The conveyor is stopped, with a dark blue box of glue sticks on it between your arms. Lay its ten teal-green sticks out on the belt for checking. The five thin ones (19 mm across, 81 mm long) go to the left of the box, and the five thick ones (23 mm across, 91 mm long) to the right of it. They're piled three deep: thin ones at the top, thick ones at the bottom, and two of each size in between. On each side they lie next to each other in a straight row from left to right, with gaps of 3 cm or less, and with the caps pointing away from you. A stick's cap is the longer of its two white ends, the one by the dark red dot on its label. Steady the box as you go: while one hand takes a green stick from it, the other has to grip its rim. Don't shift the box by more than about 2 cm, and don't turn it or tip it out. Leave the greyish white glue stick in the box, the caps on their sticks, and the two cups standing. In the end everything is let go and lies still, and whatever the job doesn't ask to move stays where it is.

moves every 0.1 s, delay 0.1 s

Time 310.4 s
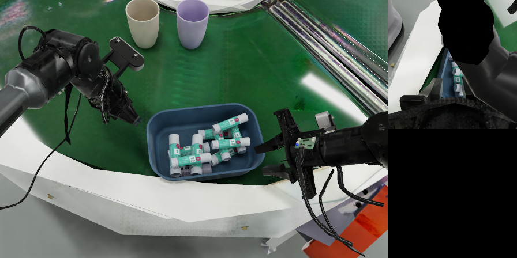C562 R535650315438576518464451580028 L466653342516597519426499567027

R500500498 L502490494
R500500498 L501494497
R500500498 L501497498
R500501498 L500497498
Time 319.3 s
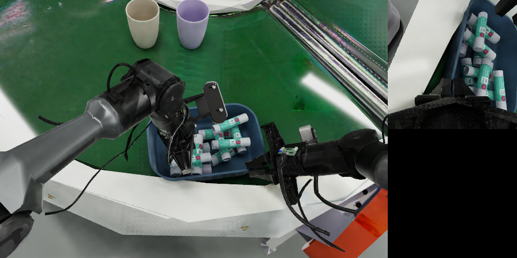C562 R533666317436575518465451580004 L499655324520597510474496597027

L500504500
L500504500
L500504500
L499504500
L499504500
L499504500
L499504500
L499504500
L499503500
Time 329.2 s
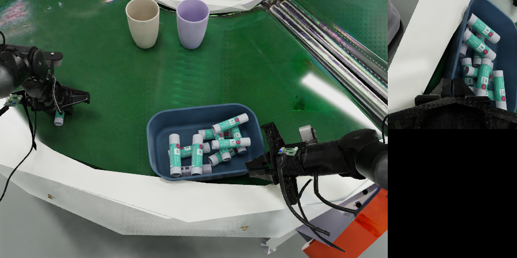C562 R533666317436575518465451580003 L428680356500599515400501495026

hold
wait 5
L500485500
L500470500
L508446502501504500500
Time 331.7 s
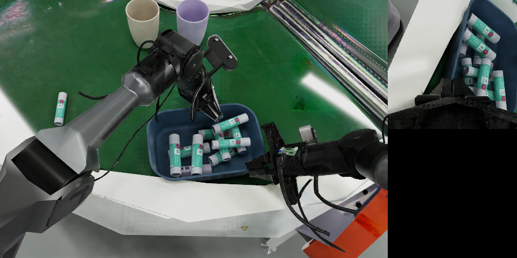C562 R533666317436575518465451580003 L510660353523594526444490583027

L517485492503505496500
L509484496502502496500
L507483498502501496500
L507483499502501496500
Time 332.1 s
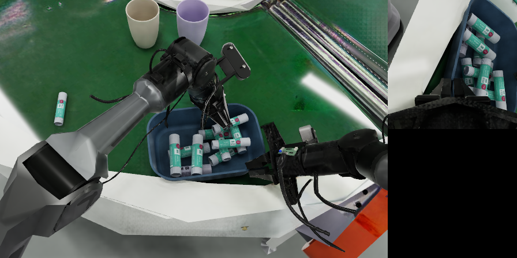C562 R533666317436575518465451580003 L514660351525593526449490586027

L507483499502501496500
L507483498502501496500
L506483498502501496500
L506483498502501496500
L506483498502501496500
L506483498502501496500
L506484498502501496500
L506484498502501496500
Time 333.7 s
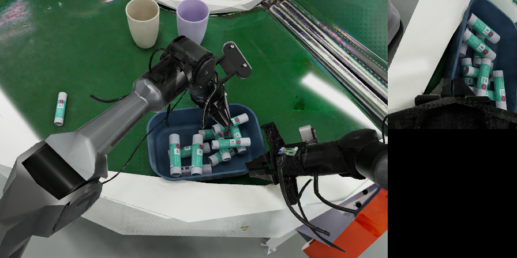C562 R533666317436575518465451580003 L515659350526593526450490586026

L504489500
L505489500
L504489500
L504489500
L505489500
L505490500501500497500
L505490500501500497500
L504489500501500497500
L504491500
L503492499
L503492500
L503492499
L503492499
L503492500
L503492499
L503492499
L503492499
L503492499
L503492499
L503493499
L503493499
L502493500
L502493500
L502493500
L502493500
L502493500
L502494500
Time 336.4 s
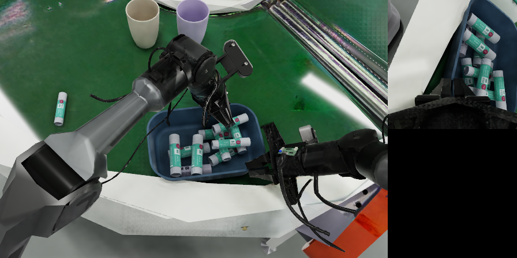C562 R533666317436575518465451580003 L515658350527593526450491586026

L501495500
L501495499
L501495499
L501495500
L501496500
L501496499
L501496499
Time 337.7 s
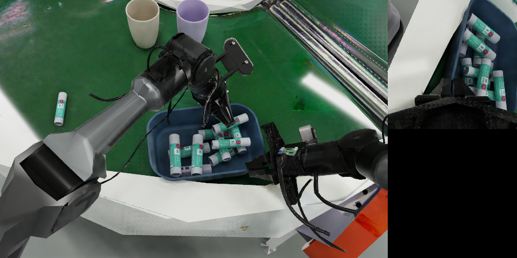C562 R533666317436575518465451580003 L515657350528592527450490586026

hold
hold
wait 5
L509501492501502501506
L517503484500504501506
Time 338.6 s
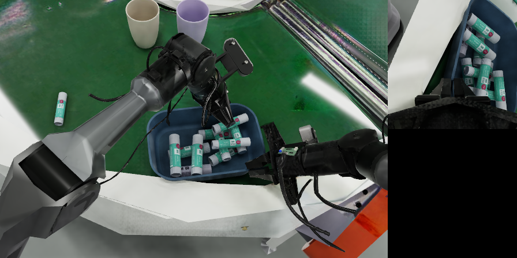C562 R533666317436575518465451580003 L516657350528592527450491586028

L522509479500506501500
L520513480500506502500
L515515485500505502500
L508519492499503502500
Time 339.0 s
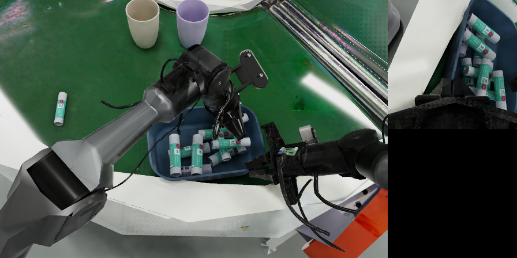C562 R533666317436575518465451580003 L522657344530592525456490589032

L502522498
L500522501
L500521501499500503500
L500517501
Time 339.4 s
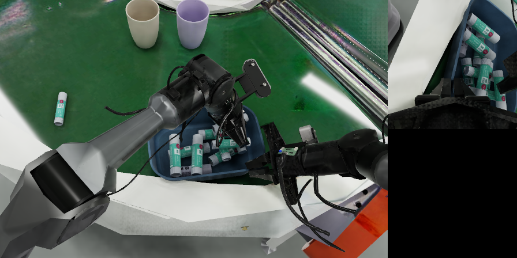C562 R533666317436575518465451580003 L524661342530592524457490590032

L500516501
L499515501
L499516502
L499516501
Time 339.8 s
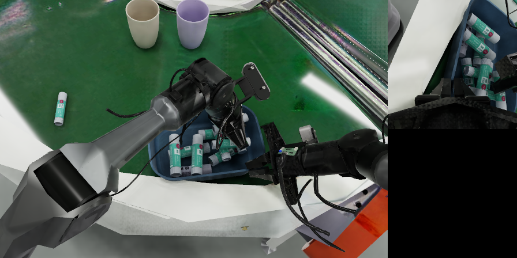C562 R533666317436575518465451580003 L524664342529593524457491590032

L499513501
L499511501
L499510501
L499509501
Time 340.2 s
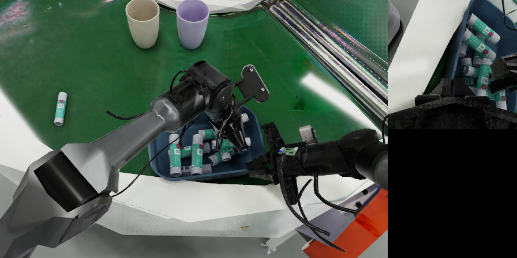C562 R533666317436575518465451580003 L524666343529593524457491590032

L499509501
L499508500
L499508501
L499508501
L499507501
L499508501
L499508500
L499508500
L499508501
L499508501
L499507500
L499508500
L499508501
L499508501
L499508500
L499508500
L499508501
L499507501
L499508500
L499508500
L499508501
L499507500
L499507500
L499507500
L499507500
L499507500
L499506500
L499505500
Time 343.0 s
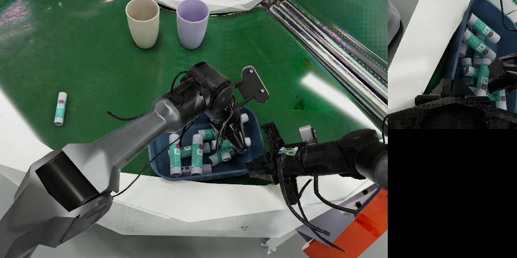C562 R533666317436575518465451580003 L524667342529593523457491590032

L499502500
hold
hold
L499501501500501500495
L499501501500501500495
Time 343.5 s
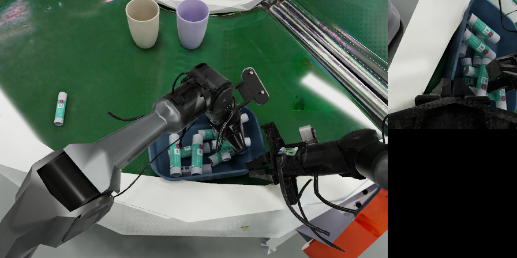C562 R533666317436575518465451580003 L524667342528593523457491590030

L499501501500501500492
L499501501500500500492
L499501501500500500492
L499501501499500500492
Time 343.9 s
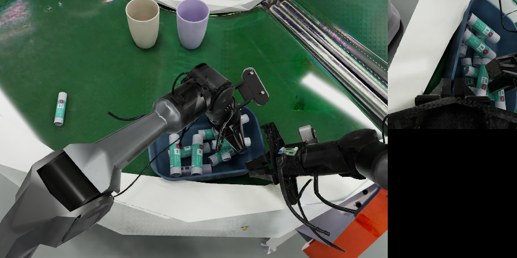C562 R533666317436575518465451580003 L524667342528593523458490590019

L499501501499500500492
L499501501500500500495
L499501501500500500495
L499501501499499500506
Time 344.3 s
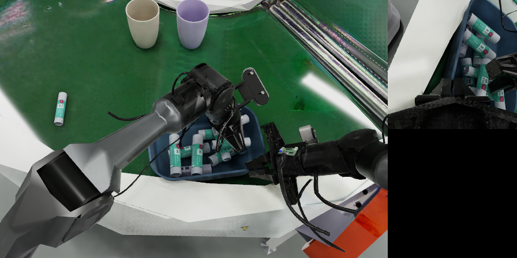C562 R533666317436575518465451580003 L524667342528593523458490590018

hold
hold
hold
L499486501500499500500
L498471501501499499500
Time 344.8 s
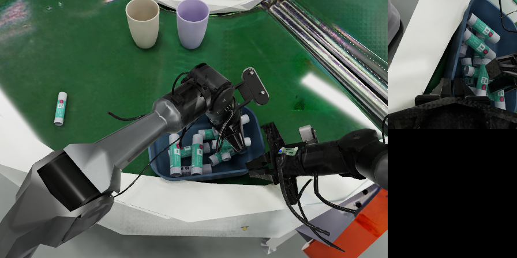C562 R533666317436575518465451580003 L524667342528593523458490590018

L478464513500491498500
L458463526500483497500
L438471536499474497500
L424482541499470498500
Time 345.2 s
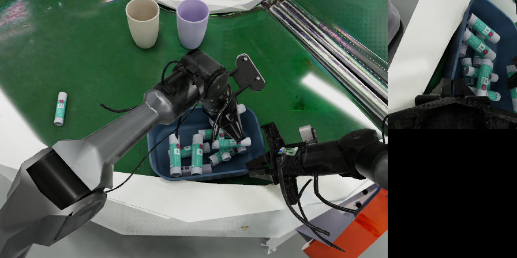C562 R533666317436575518465451580003 L515658347527593526446493584018

L419491538498468498500
L420495534499468498500
L420496527499469497500
L418497522500469497500
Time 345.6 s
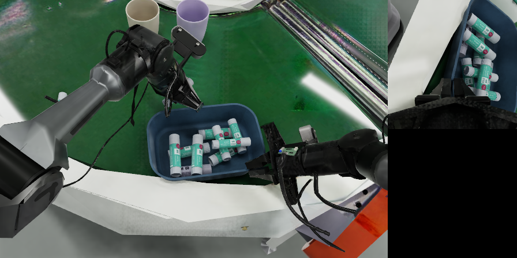C562 R533666317436575518465451580003 L488657357517594530419496559018

L417498515500469497500
L416500510500468498500
L416503503500468498500
L416505498500468498500
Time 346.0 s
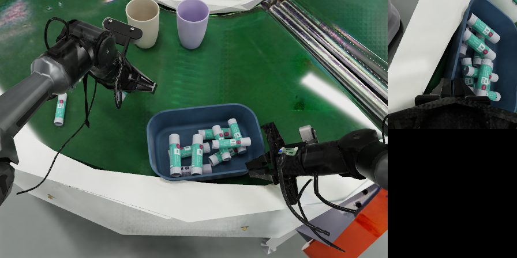C562 R533666317436575518465451580003 L465657359509594533405499531018

L426519495500472498500
L437533494500476499500
L459546496500485500500
L478551498500492500500
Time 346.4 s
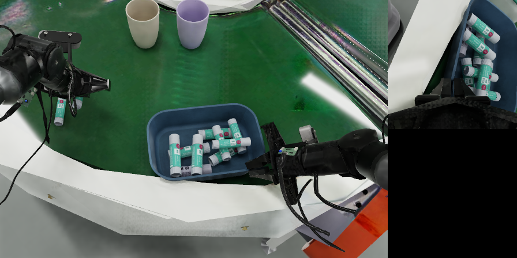C562 R533666317436575518465451580003 L441663356501594534400501500018

L491546500
L495544500
L496535499
L496528499
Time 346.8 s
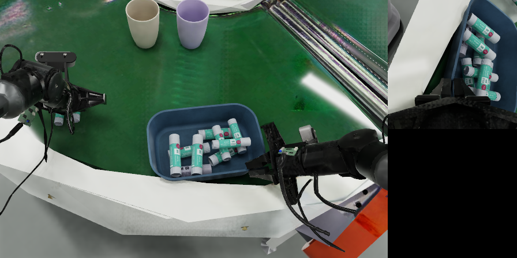C562 R533666317436575518465451580003 L439676356500593536400502495018

L496523499
L496521499
L495518497
L495518496497501502500
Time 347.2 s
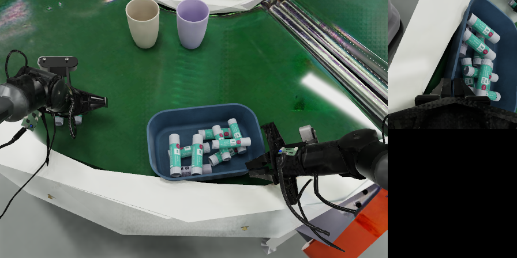C562 R533666317436575518465451580003 L439678357500593538400502495018

L495518495497501502500
L495518494496501502500
L495518494496500502500
L495518494496500502500
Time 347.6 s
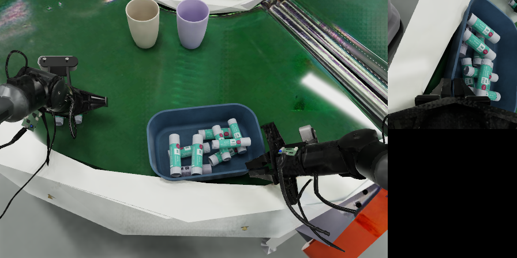C562 R533666317436575518465451580003 L439678357500592538400503495018

L495518494496500502500
L495518494496501502500
L495518494496501502500
L495518494496501502500
L495518494496500502500
L495518494496501502500
L495518494496501502500
L495518494496501502500
L495518494496501502500
L495518494496501502500
L496518493496501502500
L496518493496501502500
L495518494496501502500
L495518494496500502500
L495518494496500502500
L495518494496501502500
L495518494496501502500
L495518494496501502500
L495518493496501502500
L495510493496501502514
L496502493496501502508
L496502494496501502500
L495503494497500502500
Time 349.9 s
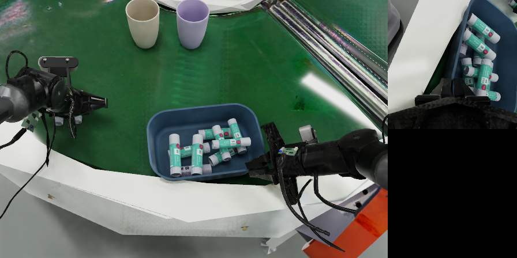C562 R533666317436575518465451580003 L438679356500593537400502495027

L496487497
L496472499
L505451499498504501500
L514438499498508501500
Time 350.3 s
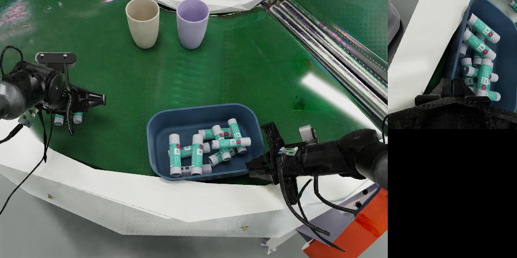C562 R533666317436575518465451580003 L438672356499593536400501495026

L538448496498520500500
L560463493497530499500
L576484490498537499500
L582497488498539499500
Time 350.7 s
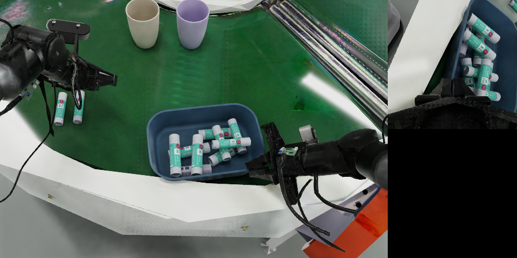C562 R533666317436575518465451580003 L451654358509592537402503517026

L582507484499540499500
L582509481500540498500
L581507476502539497500
L581505472502539496500
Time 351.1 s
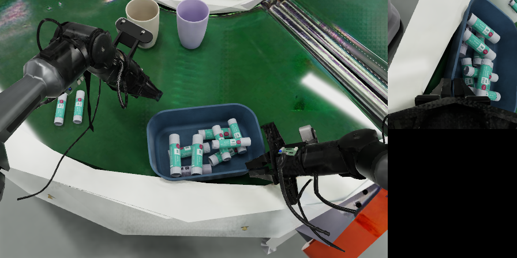C562 R533666317436575518465451580003 L478653354527591530419504559026

L580503467503539495500
L578502463504539494500
L572501461504536494500
L567501460504534493500
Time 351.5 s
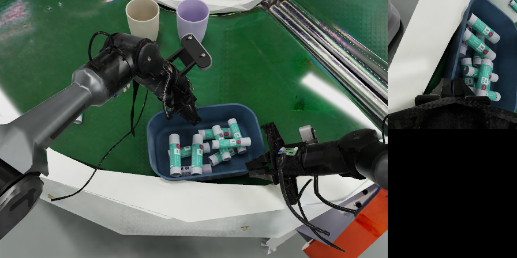C562 R533666317436575518465451580003 L504653346543588520452503588026

L552506466502526494500
L539511472501520495500
L522509482500511496500
L512504491499505497500
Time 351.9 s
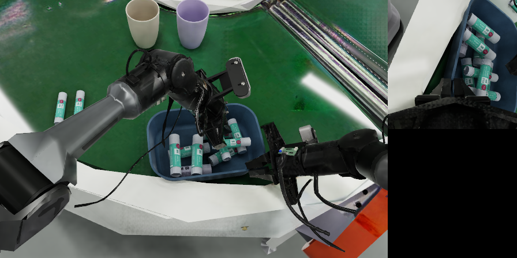C562 R533666317436575518465451580003 L521656336551585509482500598026

L507501496499502497500
L505501497498500497500
L505500497498500497500
L504501497498500498500
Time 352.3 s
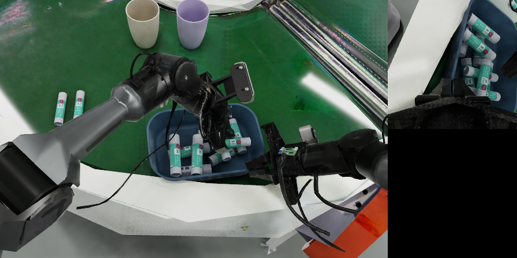C562 R533666317436575518465451580003 L521656336552585510483499599026

L504501497497500498500
L504501497497500498500
L504501497497500498500
L504500497498500498500
L504499497498500498500
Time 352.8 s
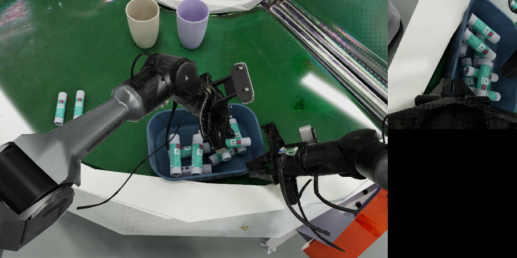C562 R533666317436575518465451580003 L521657336552585509483499599026

L504499497498500498500
L504499497498500498500
L504499497498500498500
L504499497498500498500
L503499497498500498500
L503499497
L502500498
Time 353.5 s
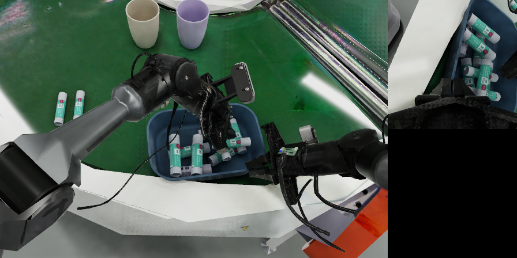C562 R533666317436575518465451580003 L522656336553584509483501599026

hold
hold
L507506492500502500504
L512511486500503500500
L512512486500503500500
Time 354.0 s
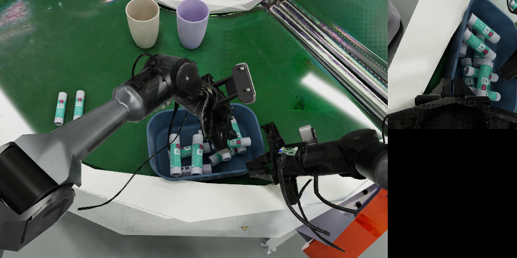C562 R533666317436575518465451580003 L523657335553584508484501599028

L507516490
L503518496
L501518499
L501516499
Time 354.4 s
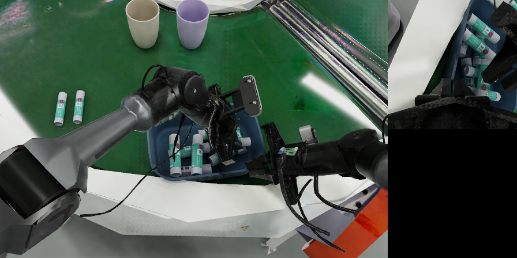C562 R533666317436575518465451580003 L526661332554584507486501599029

L501512498
L500510498
L500510499
L500512499
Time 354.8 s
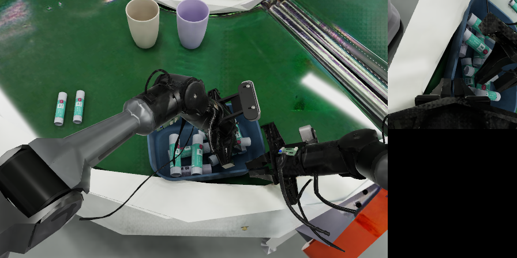C562 R533666317436575518465451580003 L526664332554584507486500599029

L500512499
L499509499
L499506498
L499504498
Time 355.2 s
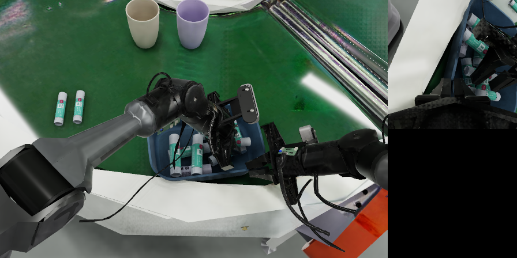C562 R533666317436575518465451580003 L526667332554584507486500599029

L499503498
L499502498
L499502498
hold
